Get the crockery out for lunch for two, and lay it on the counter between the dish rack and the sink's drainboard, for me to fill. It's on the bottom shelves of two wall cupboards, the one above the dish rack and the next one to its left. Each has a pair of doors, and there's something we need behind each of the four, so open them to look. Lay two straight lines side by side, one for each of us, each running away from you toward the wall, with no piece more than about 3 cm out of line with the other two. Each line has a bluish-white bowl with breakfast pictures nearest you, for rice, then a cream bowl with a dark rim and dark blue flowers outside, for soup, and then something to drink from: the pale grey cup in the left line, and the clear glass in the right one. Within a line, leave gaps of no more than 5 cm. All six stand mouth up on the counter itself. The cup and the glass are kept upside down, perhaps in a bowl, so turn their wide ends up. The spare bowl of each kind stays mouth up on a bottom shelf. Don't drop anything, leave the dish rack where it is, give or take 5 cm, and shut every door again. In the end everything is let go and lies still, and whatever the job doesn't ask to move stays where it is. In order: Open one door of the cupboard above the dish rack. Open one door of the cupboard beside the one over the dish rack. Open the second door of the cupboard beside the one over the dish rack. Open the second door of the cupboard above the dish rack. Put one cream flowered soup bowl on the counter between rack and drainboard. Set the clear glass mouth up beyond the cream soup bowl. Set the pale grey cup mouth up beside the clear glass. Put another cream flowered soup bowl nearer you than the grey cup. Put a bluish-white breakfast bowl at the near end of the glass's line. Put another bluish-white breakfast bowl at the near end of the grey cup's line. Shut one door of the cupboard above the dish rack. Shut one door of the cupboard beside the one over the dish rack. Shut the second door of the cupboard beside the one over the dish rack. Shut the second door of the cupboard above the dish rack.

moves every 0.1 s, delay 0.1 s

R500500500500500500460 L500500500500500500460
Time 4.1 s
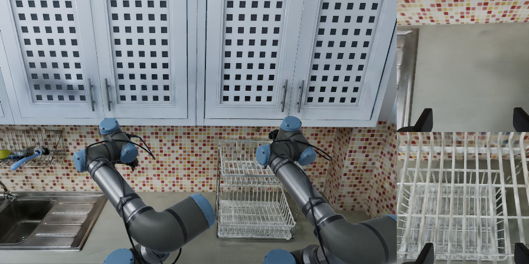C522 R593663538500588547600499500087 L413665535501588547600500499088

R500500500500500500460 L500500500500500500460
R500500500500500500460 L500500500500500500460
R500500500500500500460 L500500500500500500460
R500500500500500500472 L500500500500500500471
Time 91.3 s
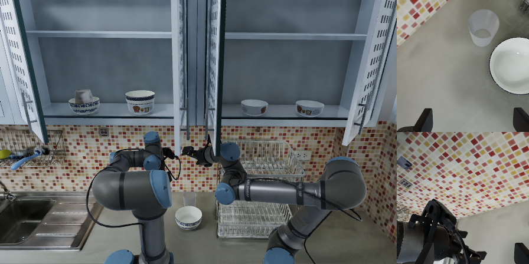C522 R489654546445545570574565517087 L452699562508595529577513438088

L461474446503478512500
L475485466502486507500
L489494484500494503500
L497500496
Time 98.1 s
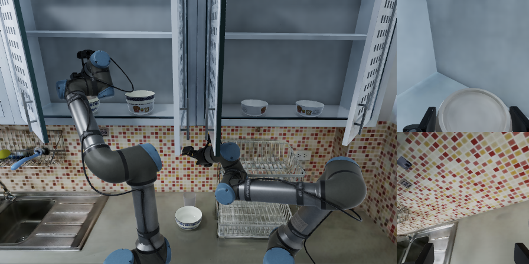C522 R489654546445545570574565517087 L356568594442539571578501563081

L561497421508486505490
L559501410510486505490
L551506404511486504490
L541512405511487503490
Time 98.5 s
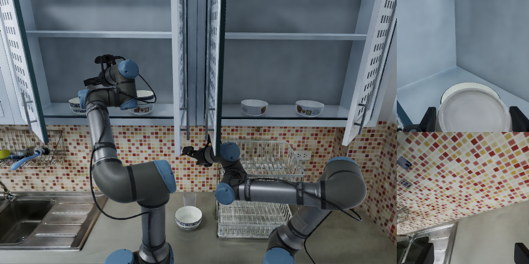C522 R489654546445545570574565517087 L379568566428528563566498576081

L530514414511489503490
L521514432509491502490
L512511456506494501490
L505505481502497500490
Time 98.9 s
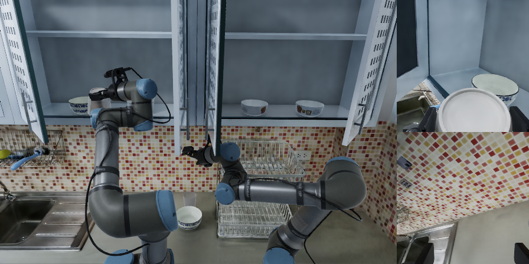C522 R489654546445545570574565517087 L391572538419517556555491583081

L501501495
hold
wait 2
L502507502498502500490
L509527510491506498490
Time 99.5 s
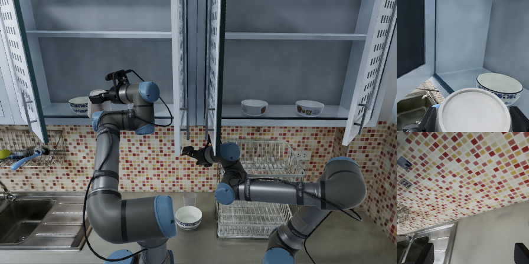C522 R489654546445545570574565517087 L392573535418517555554490584081

L519558519481513494490
L530587521473518490490
L540609514468522486490
L549620502466522483490
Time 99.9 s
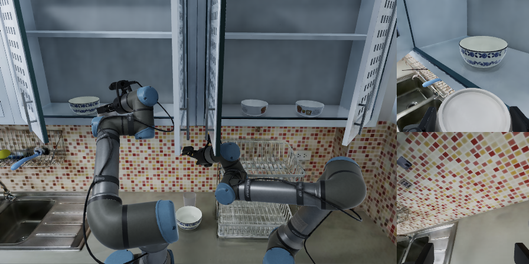C522 R489654546445545570574565517087 L399596541431538561567504574081

L553619489467521481490
L552606479472518481490
L544583476478514484490
L530553481486508489490
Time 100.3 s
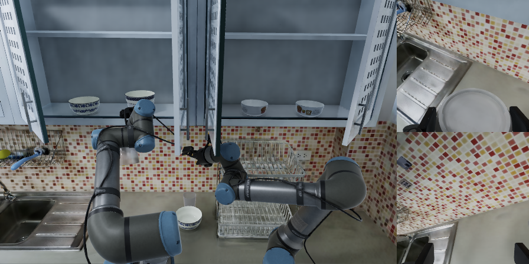C522 R489654546445545570574565517087 L418636538460575553585509552081

L513524490493503495490
L503506497
hold
hold
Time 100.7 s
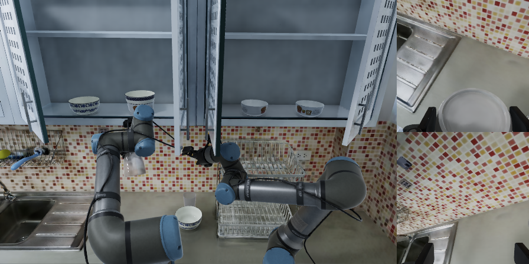C522 R489654546445545570574565517087 L423646535468582548588507547081

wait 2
L499510502497500498490
L497534506490499494490
L493570510479497486490
L492603507470495477490
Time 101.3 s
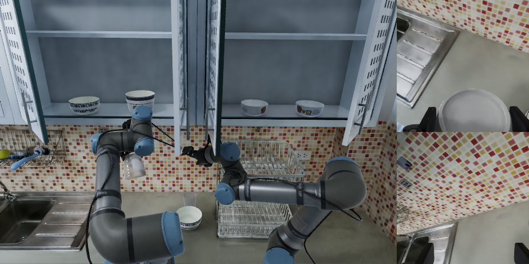C522 R489654546445545570574565517087 L423653536472587541588506547081

L493622497463491467490
L500626484460486458490
L508615474459480450490
L518595470462473443490
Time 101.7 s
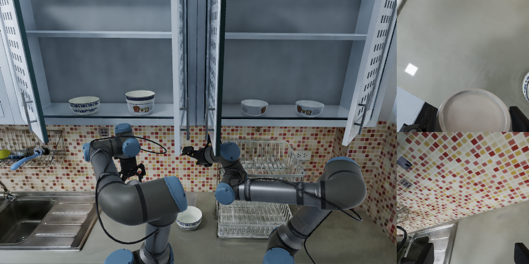C522 R489654546445545570574565517087 L421696534514599498580490559081

L522566476466466440490
L520540489469460440490
L511518505473457443490
L498505517476456447490
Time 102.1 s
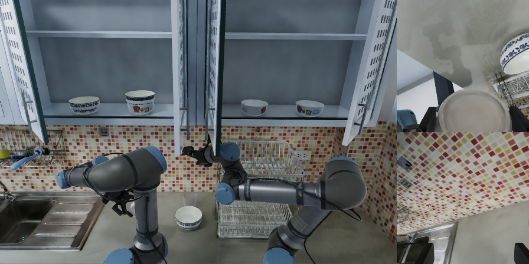C522 R489654546445545570574565517087 L428719527582555488530475592080

L485498525480459454490
L476496526483464462490
L476498521487472472490
L482499513492483483490
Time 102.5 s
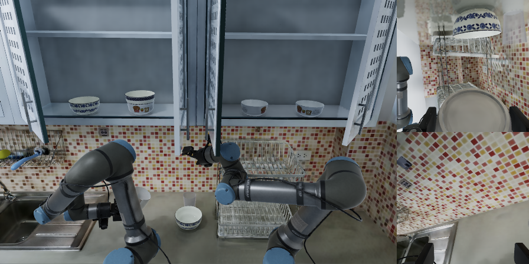C522 R489654546445545570574565517087 L423718535596503528472497596080

L492500505497493493490
hold
hold
hold
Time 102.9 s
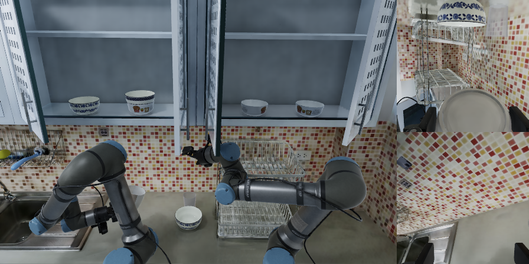C522 R489654546445545570574565517087 L419718537592495538462504592080

hold
R500500500500500500460
R500500500500500500460
R500500500500500500460
R500500500500500500460
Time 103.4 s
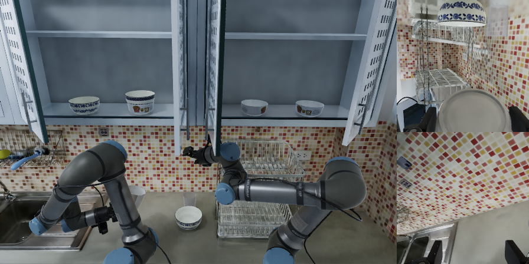C522 R489654546445545570574565517064 L419718537592495538462504592080

R500500500500500500475
R500500500500500500485
hold
hold
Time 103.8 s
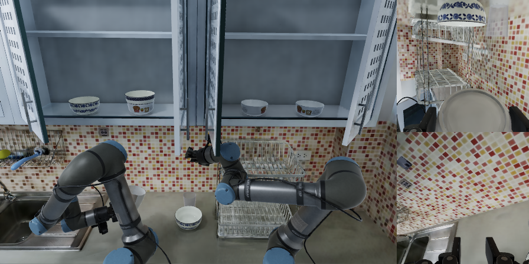C522 R489654546445545570574565517031 L419718537592495538462504592080

hold
R479521499498496496500
R442563494496490489500
R429581491495487486500
R454555492497492491500
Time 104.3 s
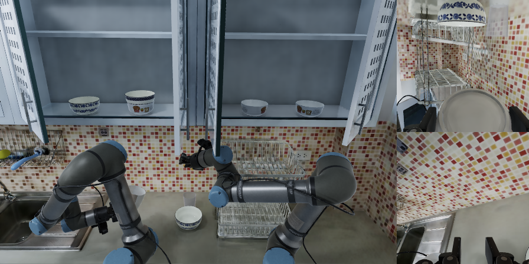C522 R478667545444551565578559520031 L419718537592495538462504592080

R487517497498498498500
hold
hold
hold
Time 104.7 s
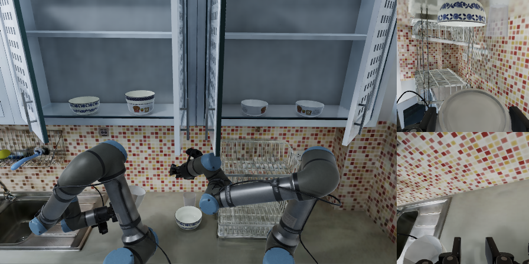C522 R470676543444556561580556522031 L419718537592495538462504592080

hold
R490502502500498498500
R464511505500496495500
R431525508499493491500
R411539507498491488500
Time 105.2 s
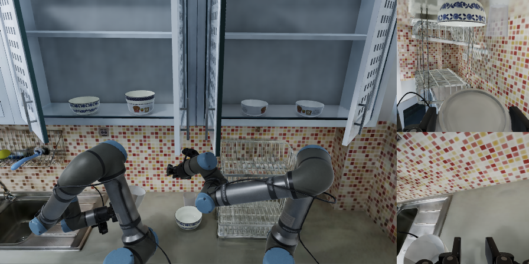C522 R463678544444558560581553525031 L419718537592495538462504592080

R414544505498491489500
R439535502498493492500
R471519501499496496500
R492505500
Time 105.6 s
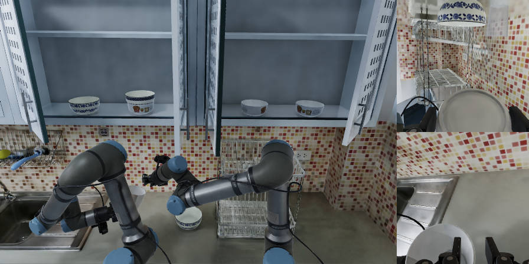C522 R436691545446565553584544532031 L419718537592495538462504592080

hold
hold
hold
R494514500
R485538499
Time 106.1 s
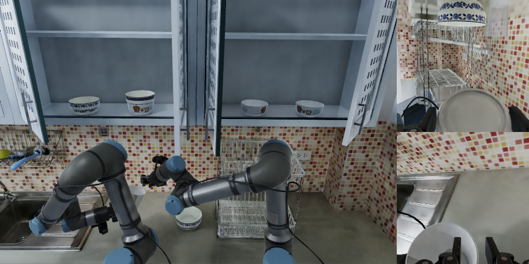C522 R435692545446566553584543533031 L419718537592495538462504592080

R482549498
R489533497
R497510499
hold
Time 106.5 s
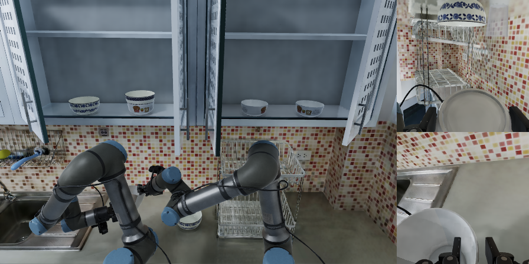C522 R430705544446566553584543533031 L419718537592495538462504592080

hold
hold
R500500500501501501470
R500499500501501501470
R500500499500500501471
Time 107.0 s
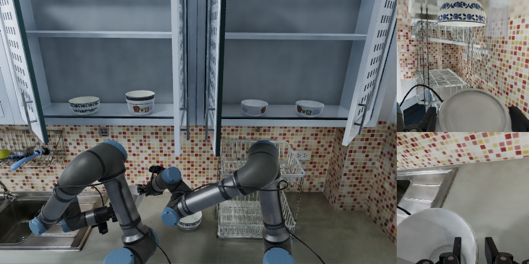C522 R430704544446565553584543532022 L419718537592495538462504592080

R500501499499499500486
R500501499500499500489
R499500499500500500489
R499500499501500500490 L501500500499500499514
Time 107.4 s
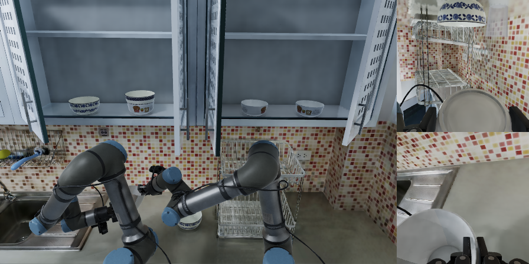C522 R431705544446565553584543533010 L419718537592495538462504592080

L501500500499500499508
L501500500499500499508
L500500500500500500505
hold
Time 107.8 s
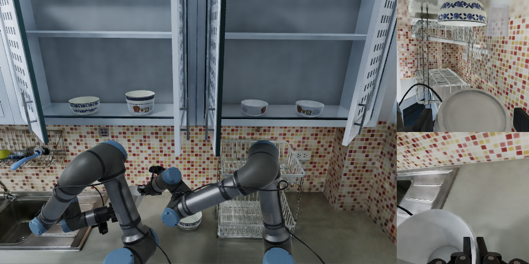C522 R430705544446565553584543533010 L419718537592495538462505592088

hold
R509485505
R526457513
R535444516499500500490
R524460510
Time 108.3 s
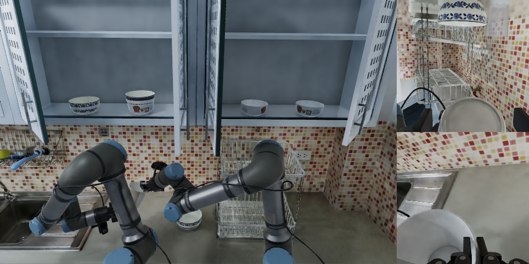C522 R435697547446565553584543533010 L419718537592495538462505592088

R508487503
hold
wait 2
R504500514501503499490
R512503541503509497490
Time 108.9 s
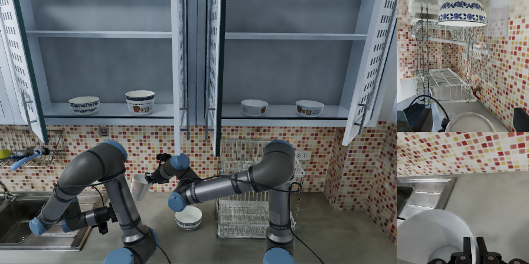C522 R439690549446566553584543532010 L419718537592495538462505592088

R517505552503511496490
R512504535502508498490
R504502510
hold
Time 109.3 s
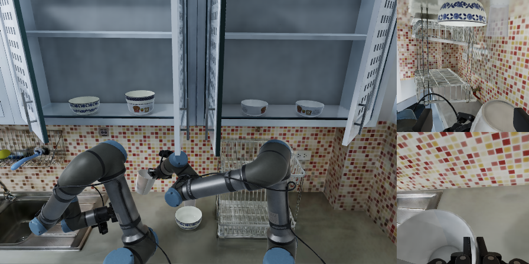C522 R443691562454565560588540525010 L419718537592495538462505592088

hold
hold
R500509509500501498490
R502531531500503492490
R508560560501507486490
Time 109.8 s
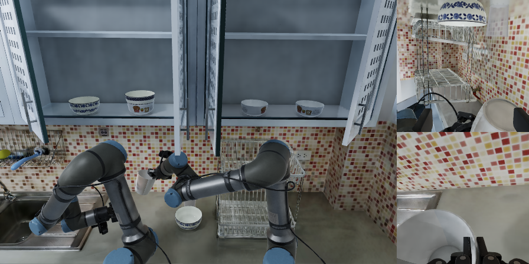C522 R443693564455566560589539524010 L419718537592495538462505592088

R517584580500509481490
R526594583500510480490
R530588573498508481490
R524564548499505487490
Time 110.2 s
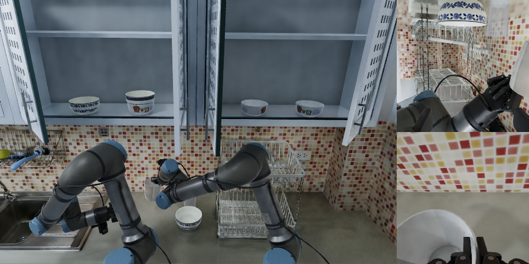C522 R448722591477573565597517514010 L419718537592495538462505592088

R512530523499502494490
R503507505
hold
hold
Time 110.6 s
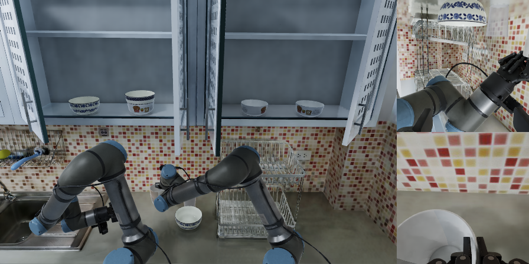C522 R452734600486575565599509511010 L419718537592495538462505592088

hold
R501508501501500500490
R500524502503500499490
R500531502503500498490
R500521500
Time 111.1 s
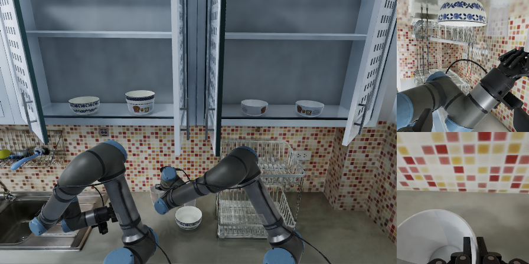C522 R452739600486574566599509511010 L419718537592495538462505592088

R500507499
hold
hold
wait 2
R500500500500500500521
